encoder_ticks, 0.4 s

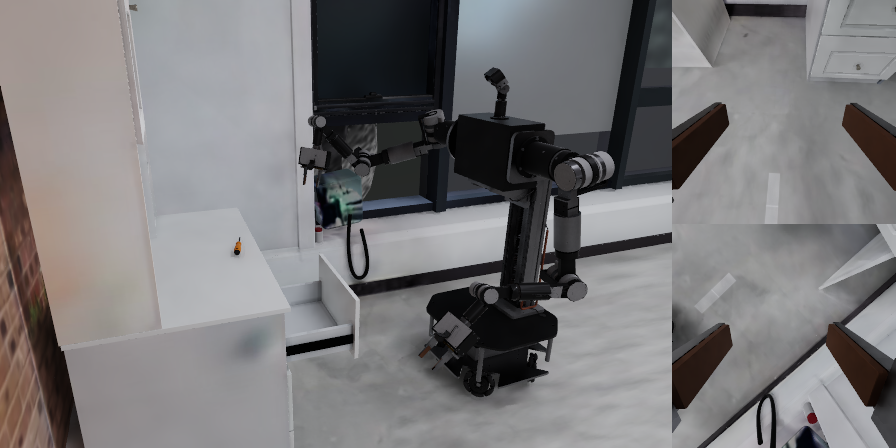R joints 159 -59 -96 -69 35 125 -49, 677 -559 109, 21 11 -97, 72 -69 8, 61. L joints -81 -88 104 -101 15 46 -20, 637 466 -230, 75 0 -66, 0 -100 0, 74. Torso joints 492. Base. Head -28 39. Camera 1445 1647 754, -35 -87 -34, -93 38 0
3855,1379,952,1265,2444,3475,1496,61,1123,1049,3233,896,2220,2569,1819,74,492,0,0,2048,1734,2490

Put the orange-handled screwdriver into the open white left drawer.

3855,1379,951,1265,2444,3474,1496,60,1123,1049,3233,896,2220,2569,1819,74,492,10,0,2060,1734,2490
